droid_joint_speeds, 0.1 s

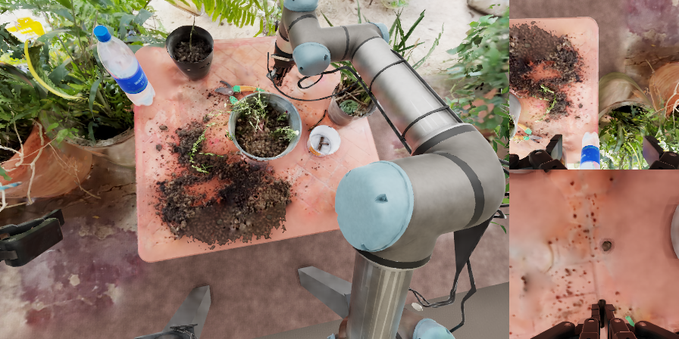R joints 92 -40 58 -108 -90 -34, 793 -144 57, 0 0 -100, -59 81 0, 9. L joints 71 -125 112 -102 -81 -15, 376 360 413, 45 1 -89, 3 100 2, 87. Camera 315 77 773, 24 -12 -96, -16 -98 8

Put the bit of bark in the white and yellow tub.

[-0.16, -0.52, 0.76, -0.24, 0.00, -0.65, 1.00, 0.00, 0.00, 0.00, 0.00, 0.00, 0.00, 0.01]
